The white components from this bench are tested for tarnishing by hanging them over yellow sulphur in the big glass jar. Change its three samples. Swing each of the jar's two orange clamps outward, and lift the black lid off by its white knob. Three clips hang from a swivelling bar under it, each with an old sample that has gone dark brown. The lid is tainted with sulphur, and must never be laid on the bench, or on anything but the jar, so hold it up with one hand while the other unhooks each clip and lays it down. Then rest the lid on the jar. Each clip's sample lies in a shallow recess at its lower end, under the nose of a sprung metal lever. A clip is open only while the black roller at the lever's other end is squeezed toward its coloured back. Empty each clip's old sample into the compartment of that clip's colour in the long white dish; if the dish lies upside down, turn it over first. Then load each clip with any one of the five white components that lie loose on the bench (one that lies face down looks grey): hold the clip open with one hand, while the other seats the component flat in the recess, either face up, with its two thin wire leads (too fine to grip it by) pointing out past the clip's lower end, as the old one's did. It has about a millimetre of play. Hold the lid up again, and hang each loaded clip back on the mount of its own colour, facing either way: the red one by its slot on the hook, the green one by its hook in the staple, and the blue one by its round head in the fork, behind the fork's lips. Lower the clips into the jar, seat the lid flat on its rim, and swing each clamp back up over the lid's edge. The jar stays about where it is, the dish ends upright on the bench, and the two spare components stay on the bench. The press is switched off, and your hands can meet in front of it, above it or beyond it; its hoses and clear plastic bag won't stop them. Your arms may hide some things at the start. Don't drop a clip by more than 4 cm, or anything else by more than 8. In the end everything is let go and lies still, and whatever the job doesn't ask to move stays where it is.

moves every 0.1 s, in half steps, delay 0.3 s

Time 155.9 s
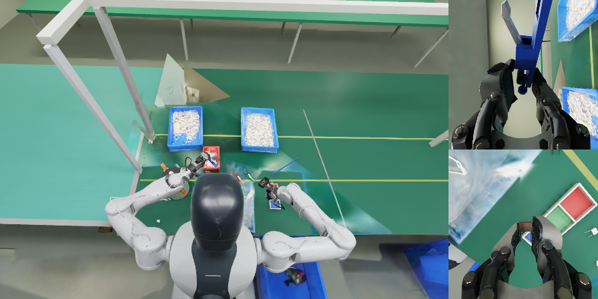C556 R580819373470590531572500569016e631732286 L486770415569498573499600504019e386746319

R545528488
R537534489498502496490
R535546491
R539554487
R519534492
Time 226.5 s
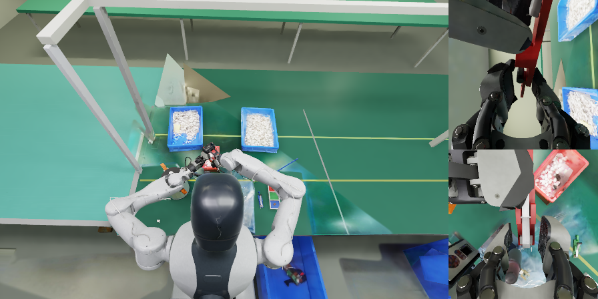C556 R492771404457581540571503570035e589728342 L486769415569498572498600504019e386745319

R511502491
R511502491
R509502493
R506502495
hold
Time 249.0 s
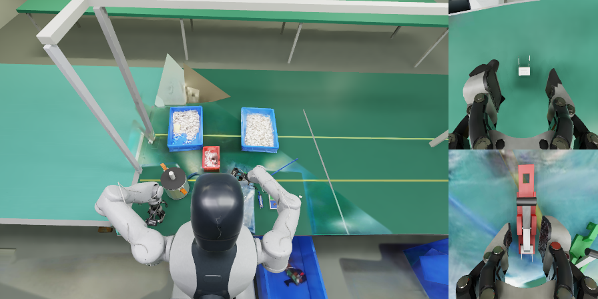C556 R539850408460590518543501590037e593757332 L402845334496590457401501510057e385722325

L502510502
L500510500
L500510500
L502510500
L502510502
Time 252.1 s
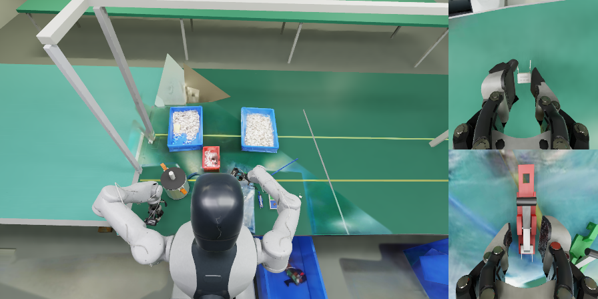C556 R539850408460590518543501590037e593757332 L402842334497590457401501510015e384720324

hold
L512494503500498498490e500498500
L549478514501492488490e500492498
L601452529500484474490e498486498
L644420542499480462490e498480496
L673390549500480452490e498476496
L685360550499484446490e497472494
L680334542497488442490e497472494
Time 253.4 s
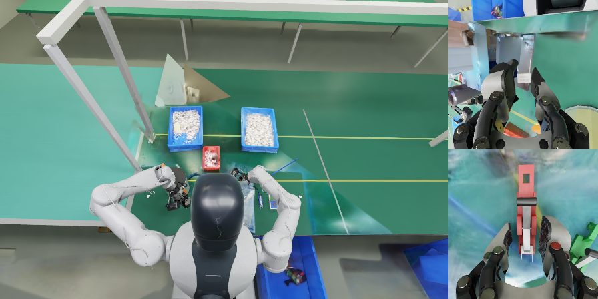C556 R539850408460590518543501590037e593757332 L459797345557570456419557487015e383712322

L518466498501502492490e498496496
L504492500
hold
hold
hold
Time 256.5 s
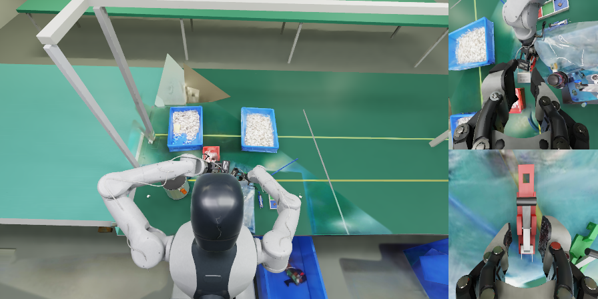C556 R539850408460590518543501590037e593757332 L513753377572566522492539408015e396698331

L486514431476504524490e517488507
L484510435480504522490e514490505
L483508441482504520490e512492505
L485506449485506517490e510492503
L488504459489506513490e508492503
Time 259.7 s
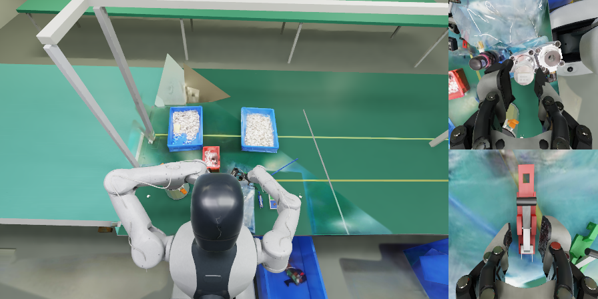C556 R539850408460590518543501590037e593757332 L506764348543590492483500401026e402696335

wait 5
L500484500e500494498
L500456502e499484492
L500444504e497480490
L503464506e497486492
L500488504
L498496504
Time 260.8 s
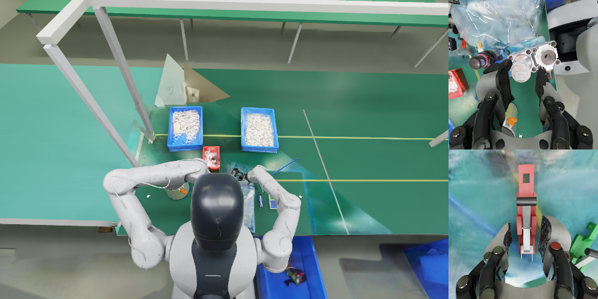C556 R539850408460590518543501590037e593757332 L506760348543590491483498402028e402695334

L498496502
L498496502
L498496502
L498498504
L500498504
hold
L493494537508494495500e486510495
L470486613523480486500e461532485
L439480670532468481500e440548475
L432486644525472486500e450542476
L464494565509486493500e477520488
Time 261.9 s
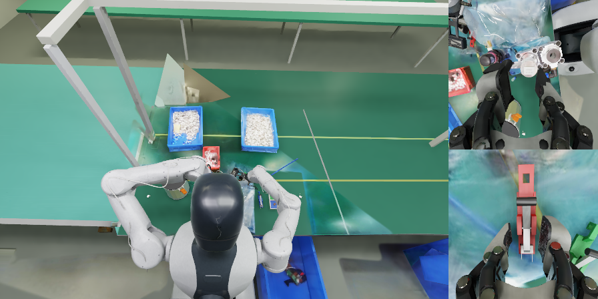C556 R539850408460590518543501590037e593757332 L505757354545589498486505401028e401695333

L493498513
hold
hold
hold
L500500504e500500500
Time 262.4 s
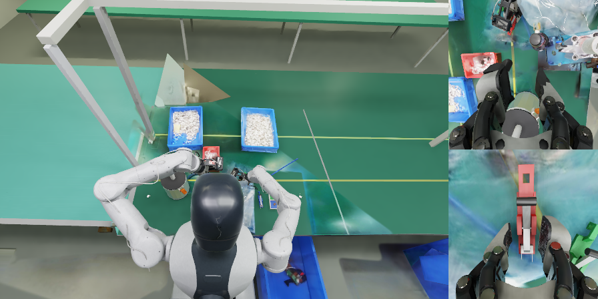C556 R539850408460590518543501590037e593757332 L495755376551584517501519402028e393701329

L497504512504498500500e500502500
L492510527508494501500e498506500
L487516537510490501500e496512500
L482520548514488499500e492516499
L475522560518486498500e490520497
L472524567520486498500e490522497
L468524571524486498500e490524497
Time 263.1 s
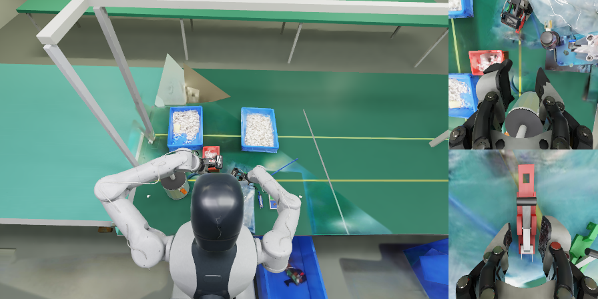C556 R539850408460590518543501590037e593757332 L494756382550583525506526404028e392703329

L462524576528484500500e488526495
L458524576528484500500e488528495
L460522574532488499500e487530493
L456518572534490501500e487530491
L456516566536492503500e487530491
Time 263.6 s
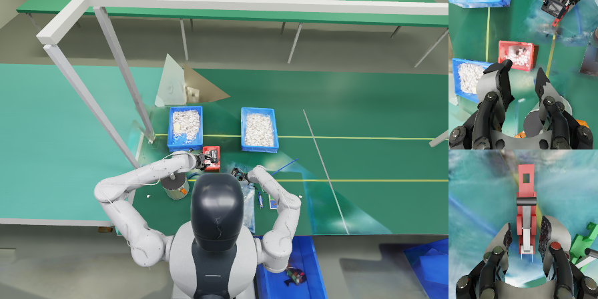C556 R539850408460590518543501590037e593757332 L487761401547573550518547414028e389708328

L457510560538494503500e485532489
L460510548538498503500e485532487
L465506539539502505500e485530485
L470506529539506507500e487528485
L477504516539508507500e487528485
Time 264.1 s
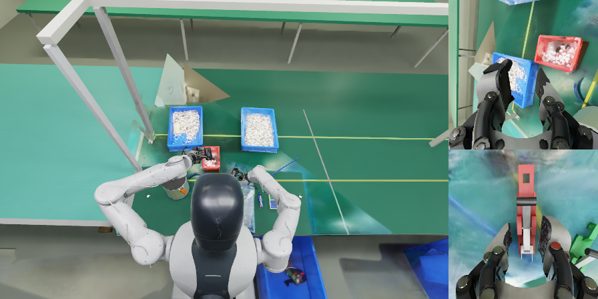C556 R539850408460590518543501590037e593757332 L478762418543551575523574437028e386715326

L484506503537510507500e486526483
L491508493535514509500e488526483
L498510482533518509500e488524483
L500512474529518510500e488520483
L505514467527518510500e490518483
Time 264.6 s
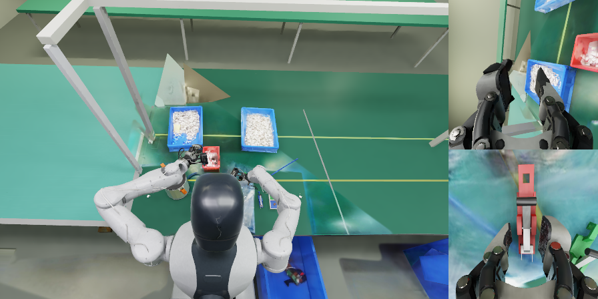C556 R539850408460590518543501590037e593757332 L473761423547523585515593467028e383722323

L509516465525518510500e491518485
L511520461521518510500e493516487
L507520463517518509500e493512487
L507518465515516507500e493510489
L504516472513512507500e495508490
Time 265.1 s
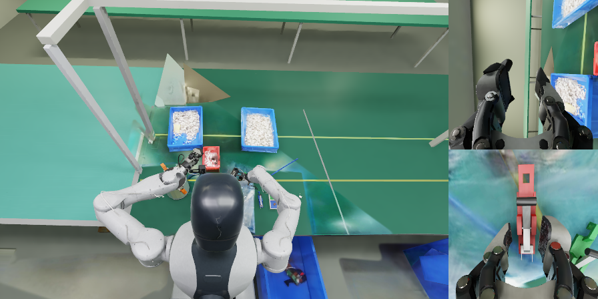C556 R539850408460590518543501590037e593757332 L476762415561504579503600492028e381727319

L504514478508508505500e495506492
L501510488504504504500e498504496
L497506494e498500498
L496502498
L498502500
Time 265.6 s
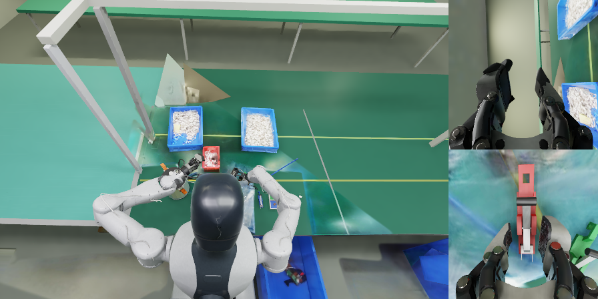C556 R539850408460590518543501590037e593757332 L478765408570499571498600503028e379729317

hold
hold
R506460501500502500500
R512420505500506500500
R536422525502518500500
R557450535502526500500
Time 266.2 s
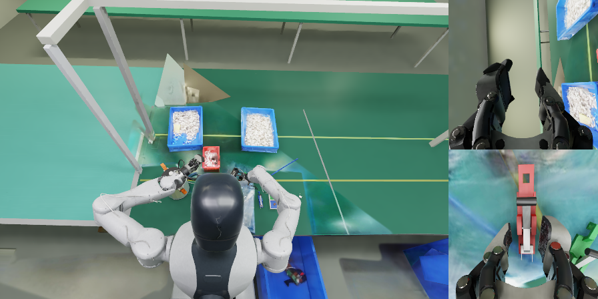C556 R539849407461590517543502590037e594756332 L478766407570499571497600503028e379729316

R552476526500522498500
R548480524500522498500
R546480526500524498500
R546480524502522498500
R536484519502516498500
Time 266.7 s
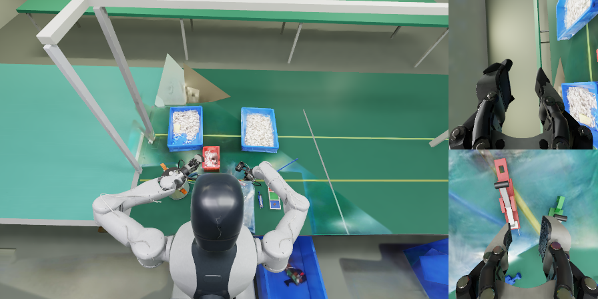C556 R548837412465591523557502582037e601752330 L478766407570499571497600503028e379729316

R523500512500510500500
R515512509500506500500e496514496
R510516505500506500500e494516497
R502516500
R504514502500504500500
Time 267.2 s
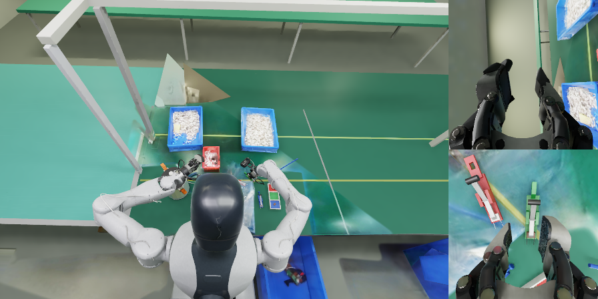C556 R557835417470591528568500573037e602751329 L478766407570499571497600503028e379729316

R504512504
R504514502
R504514502500504500500
R502510502
R498506500
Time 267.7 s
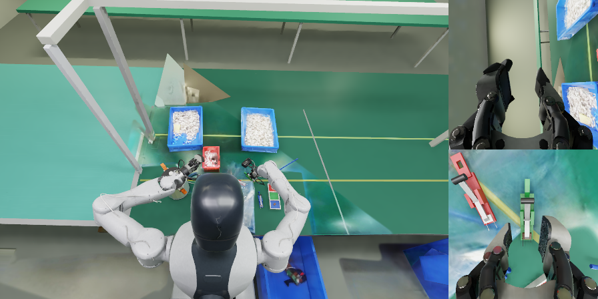C556 R559838418471591529571500571037e601753328 L478766407570499571497600503028e379729316

hold
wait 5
R500516498
R502530498498500500500
R501536494
R500528498
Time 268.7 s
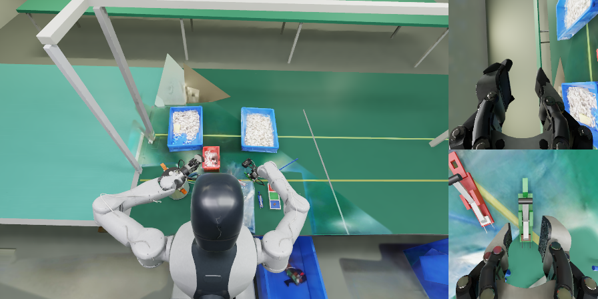C556 R559840418471591530572500569037e600754329 L478766407570499571497600503028e379729316

R498520498
R500516498
R500516498
R500516498
R500516498
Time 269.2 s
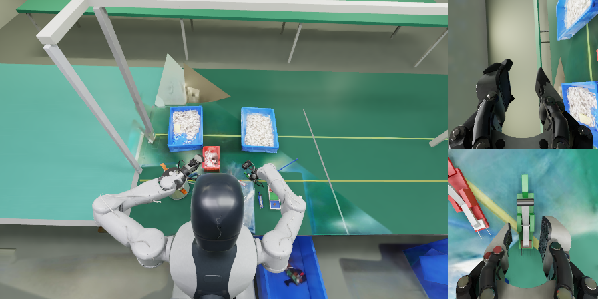C556 R559846418471591529572501569037e597756330 L478766407570499571497600503028e379729316

R500516498
R500510498
R498504498
hold
hold
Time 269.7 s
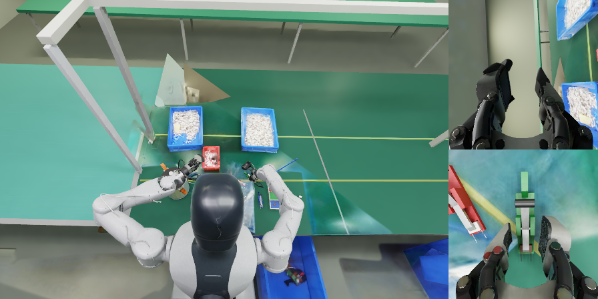C556 R560850418471591529572501569037e596757330 L478766407570499571497600503028e379729316

hold
R502500500498500500463
R502500500498500500463
R500500500500500500476
R500498500500500500477
R500498500500500500477
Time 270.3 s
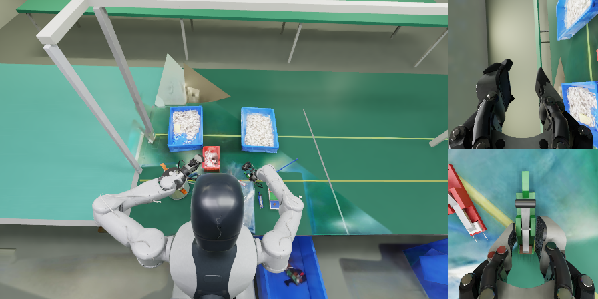C556 R559850417471591528572501570025e595758330 L478766407570499571497600503028e379729316

R502500502
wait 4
R498456500
R494414501
R468394505504500504490
R446402501506500503490
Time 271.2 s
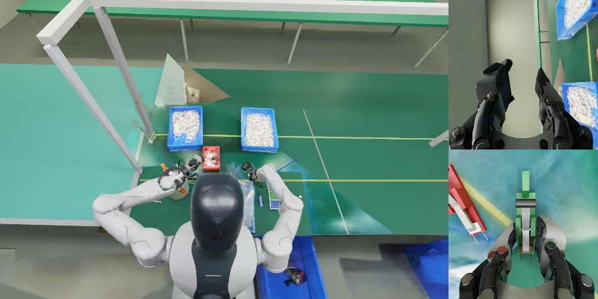C556 R559850417471592528572502570024e596757330 L478766407570499571497600503028e379729316

R427412492506498503490
R421414493507498505490
R421414493507498505490e500496502
R421414491505498506490e494500505
R417416491505498506490
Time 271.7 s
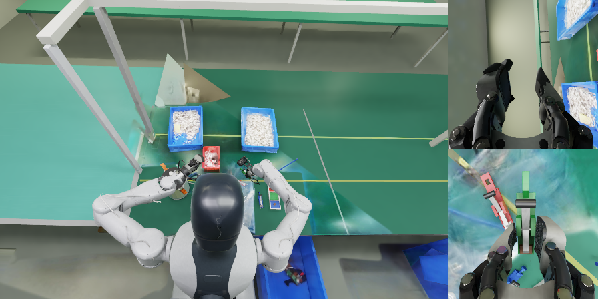C556 R548828416470591530572501569024e602751329 L478766407570499571497600503028e379729316

R413418490505496506490
R413414492507496505490
R415412491507498505490
R415414489507498505490
R415414491507496505490
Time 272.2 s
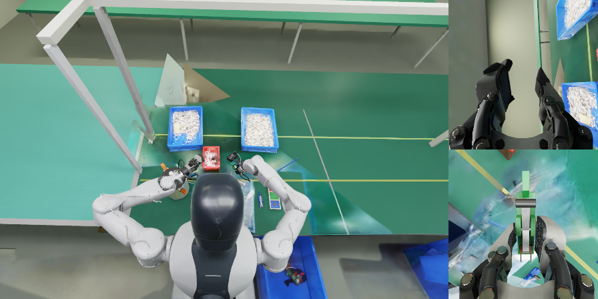C556 R529809413467589533572501569024e600749331 L478766407570499571497600503028e379729316

R415414489505496506490
R415412489505498506490
R415412489507498505490
R415414489507496505490
R415414489507496505490
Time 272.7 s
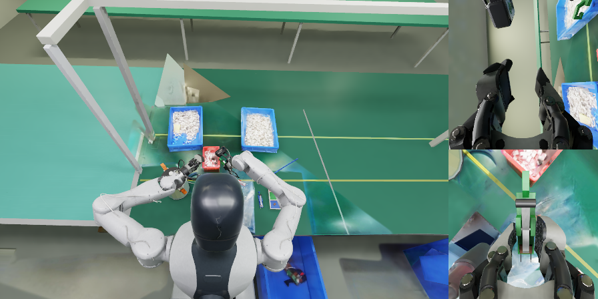C556 R510790411464586536572501570024e593745337 L478766407570499571497600503028e379729316

R417414489506498503490
R447444493
R478476496
R500496500
hold
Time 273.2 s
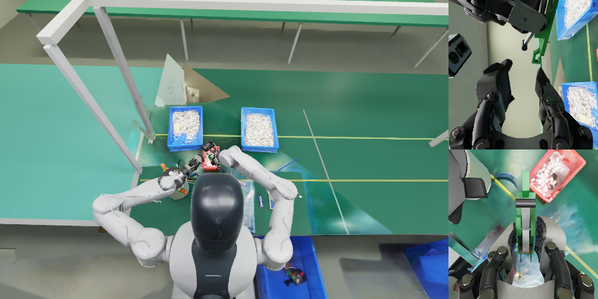C556 R490771408460583539571501570024e582738344 L478766407570499571497600503028e379729316

hold
L509500507500500500527
L515502515500500498527
L520502516500500498517
L518500517
L515502513502498500500
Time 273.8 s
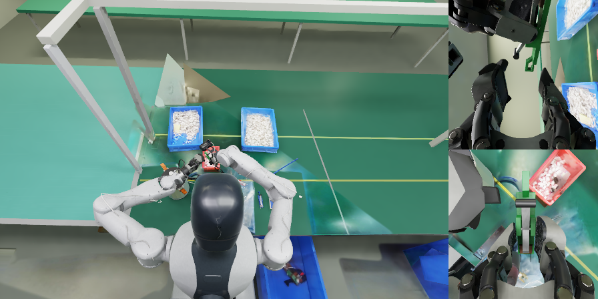C556 R489769408460583539571500571024e580737345 L479766408570499571497600503045e380729317

L513502513
L513502511
L511502511
L509502509
L509502507
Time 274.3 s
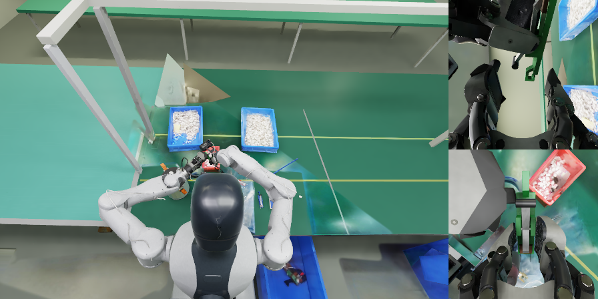C556 R489769408460583539571500571024e580737345 L482766412570498572498600505054e383731321

L509502507
L509502507
L509502507
L507502507
L507502505
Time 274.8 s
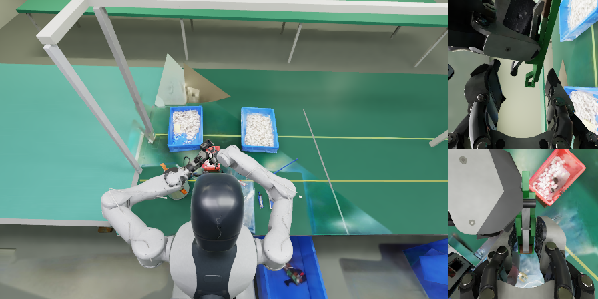C556 R489769408460583539571500571024e580737345 L485766414570498572498600505054e385731323

L504506504500498500492
L502510502500498500492
L500512500500500500494
L500512500
L502510498
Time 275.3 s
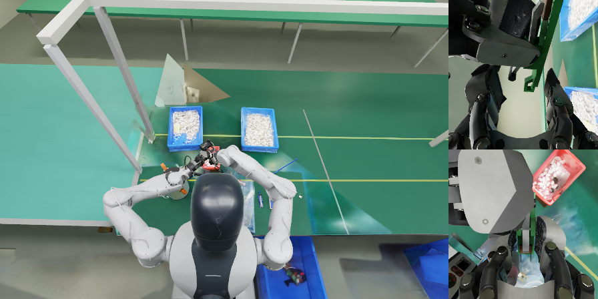C556 R489769408460583539571500571024e580737345 L486766415569498572498600505050e386732325

L502512498500500500487
L500512498498500500487
L500514498496500500478
L502514498496500502484
L502510496498502502483
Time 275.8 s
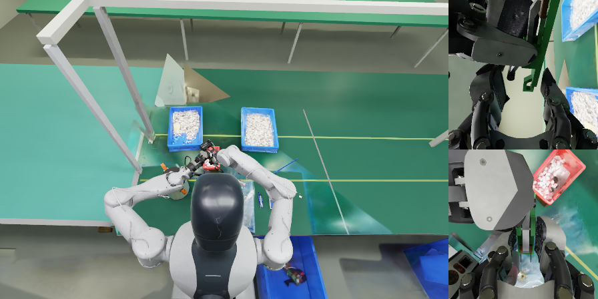C556 R489769408461583539571500571024e580737345 L486767415569496572499600507040e387733325

L504506496500502500490
L504504496500502500493
L504504496500500500495
L504504496498500500495
L506504495498502500495
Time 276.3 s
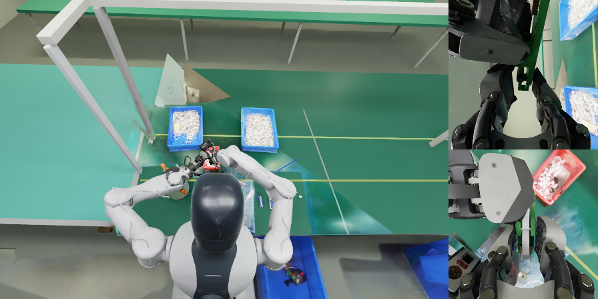C556 R489769408460583539571500571024e580737345 L485768416569497573498600506019e387733325

L506504495498502500505
L504504496
L504504496
L504504496
L504504496
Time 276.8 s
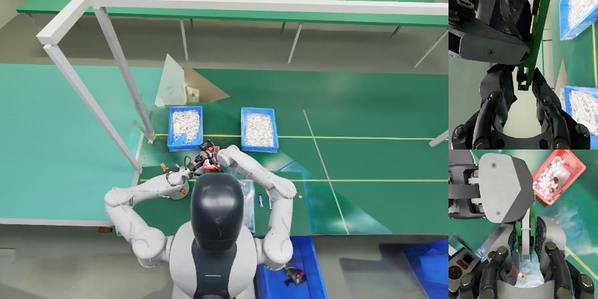C556 R489769408460583539571500571024e580737345 L485768416569497573498600505019e387733325

L504504496
L504502496
L504502496
L504502496
L504502496
L504502496
L504502496
L504502498
L504502498
L504502498
L504502498
L504502498
R500500502500500502507 L502502498
R500500500 L502502498
L502500498
L502500498
hold
R498498500500500500514
R498498500500500500512
R500500500500500500508
R498500496 L496498504
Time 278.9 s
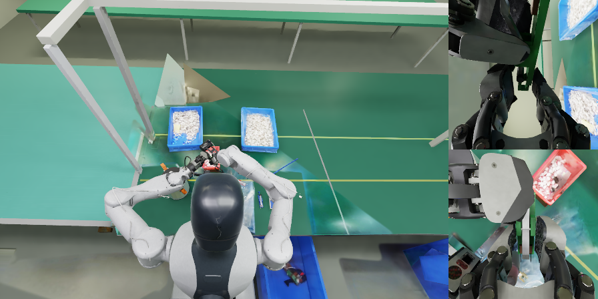C556 R489769408460583539571501571026e580737344 L486769416569498572498600505019e387733325

R498500496 L498498502
R498500496
R498502496 L498498502502500500490
R500502496
R500502496
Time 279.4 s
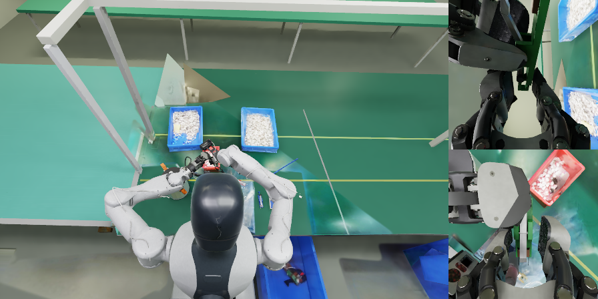C556 R489769409460582540571501570035e580737344 L486769415569498572498600505019e387733325

R500502496
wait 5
R513504487
R520506478
R524508478498502498500
R521506482e526486494
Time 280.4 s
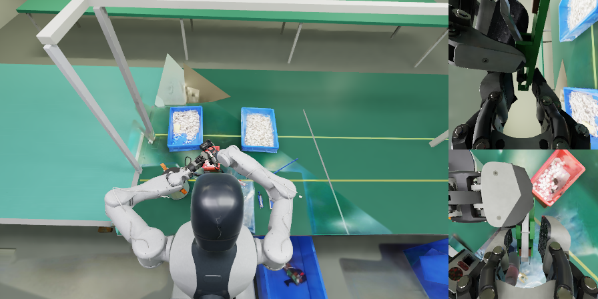C556 R489769408460582540571501571036e581737344 L486769415569497572498600506019e387733325

R515504485e524482494
R515500491
R511500491
R511502491
R511502491500502500500
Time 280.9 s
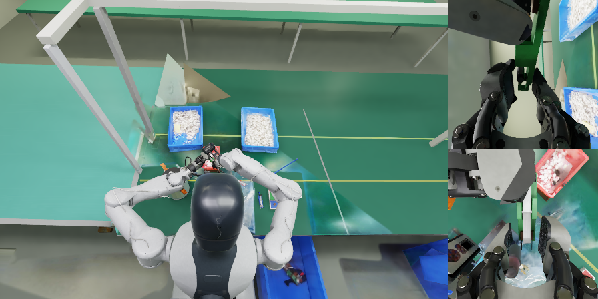C556 R494770403460583539571501570036e587736342 L486769415569497572498600506019e387733325

R511504491e516482495
R505504493e512482497
R506500501
R500498504
R500498502
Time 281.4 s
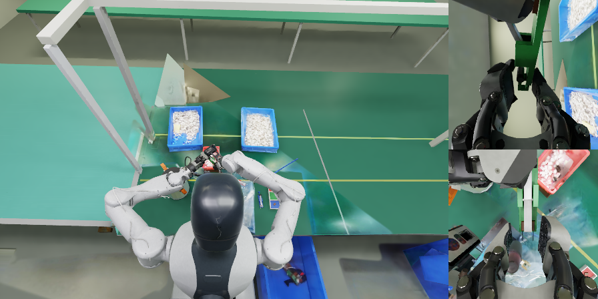C556 R496771400460583539572502570036e590735341 L486769415569497572498600506019e387733325

R500498502502500500485
R500498500500500500485
R500500500500500500490
hold
hold
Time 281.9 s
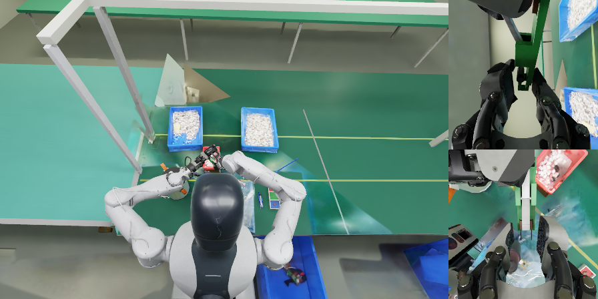C556 R496770401461583540572501570027e591734341 L486769415569497572498600506019e387733325

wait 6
R498500504
R499498506502502498500
R498498502
R496498498
R496502498
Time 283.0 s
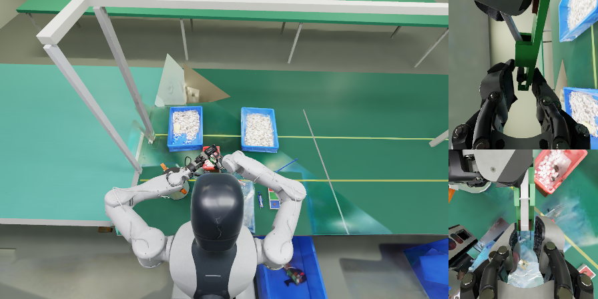C556 R496770401461583540572501569022e591734341 L486769415569497572498600506019e387733325

R496506500
R496508500
R498508500e502488500
R498506498500498500479e502488500
R502502500500500500479
R500500500500500500485
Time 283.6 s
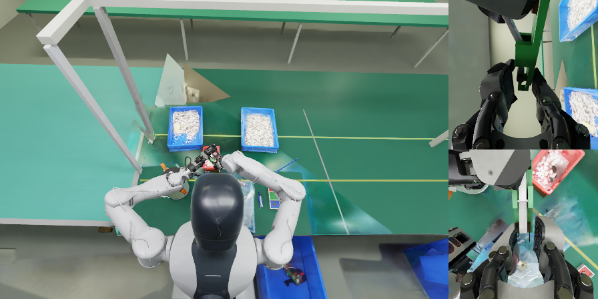C556 R496771402462583541573500569022e590733341 L486769415569497572498600506019e387733325

R500502500500500500485
R500502500500500500485
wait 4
R502494498
R502486498
R507486493
R511490489
R522498478
R529502469
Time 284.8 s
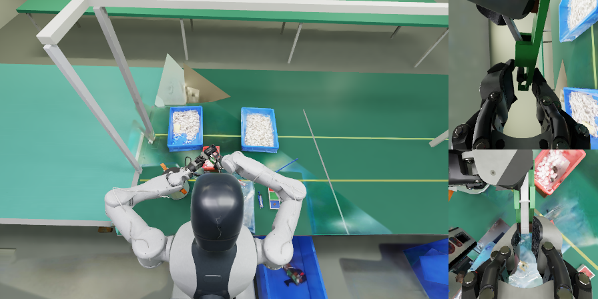C556 R496771401462583541572500569016e591732341 L486769415569497572498600506019e387733325

R539504460
R544506456e550496470
R554520469498500498490e551500465
R563532486
R568540494498502498490
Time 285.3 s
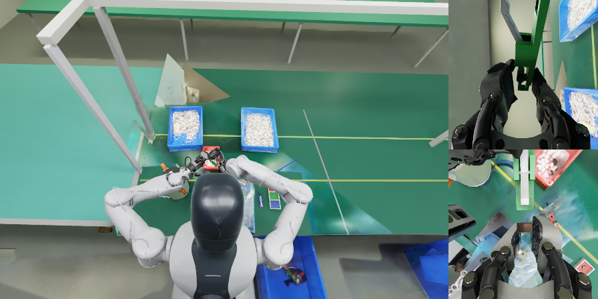C556 R502770394461583541572500569016e598732337 L486769415569497572498600506019e387733325

R544528496
R542526496496502498490
R550532496
R566542494496500498490
R544528494
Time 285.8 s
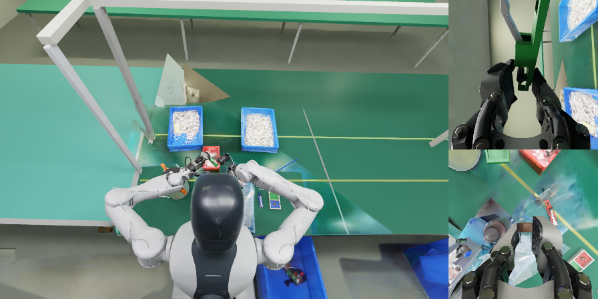C556 R515777391463584540572500569016e609734329 L486769415569497572498600506019e387733325

R542526496498502498490
R550532496498500498490
R566544492
R544528496
R544528494498502496490
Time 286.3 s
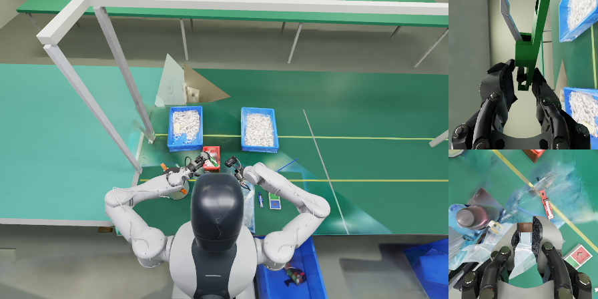C556 R527784390463585538572500570016e615735322 L486769415569497572498600506019e387733325

R552532495
R566542494496502496490e522514458
R544528496e512512475
R542528494
R552532493498498498490
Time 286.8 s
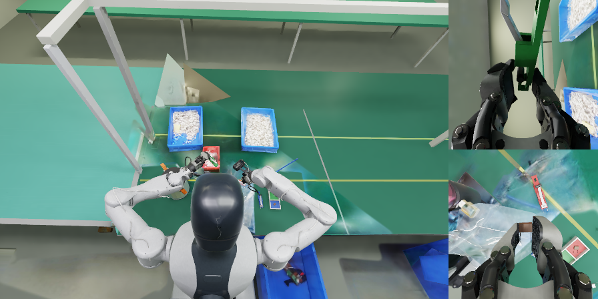C556 R540793389465586537572500570016e621736313 L486769415569497572498600506019e387733325

R568542494
R544526498
R544528496498502498490
R552534493498500498490
R570544492496502496490
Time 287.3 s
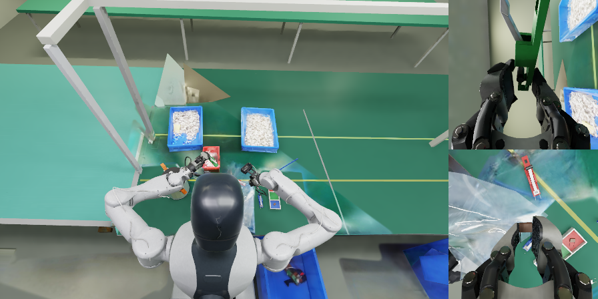C556 R552800388466588535572500570016e625737306 L486769415569497572498600506019e387733325

R544528496
R542526496
R550532496498500498490
R570544492496502496490
R544528496
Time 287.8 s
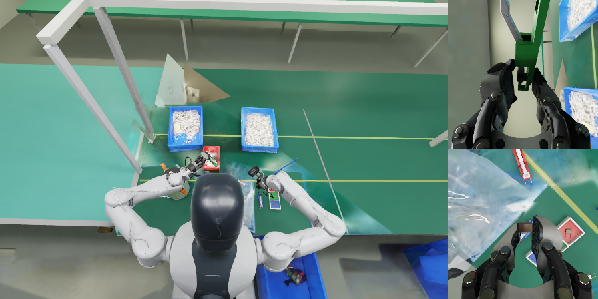C556 R563808387468589533572500569016e627736301 L486769415569497572498600506019e387733325

R544528494498502498490
R550532496498500498490
R568542492496502496490
R542526494
R544528494498502496490
